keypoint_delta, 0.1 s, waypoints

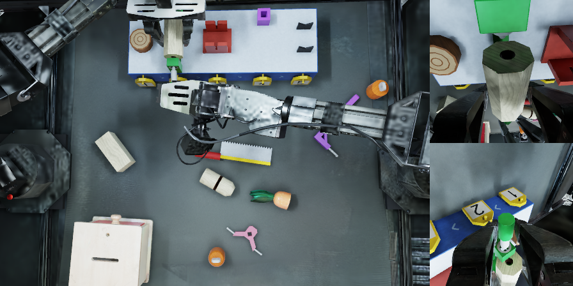R -131 752 174, -56 79 24, -82 -57 -4, 18. L -133 742 284, 0 96 -27, 100 0 -1, 40. Camera 868, -6 99 8, 100 6 0

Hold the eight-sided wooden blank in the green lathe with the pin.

R500500500490493499511508500 L498520503485500494508498494
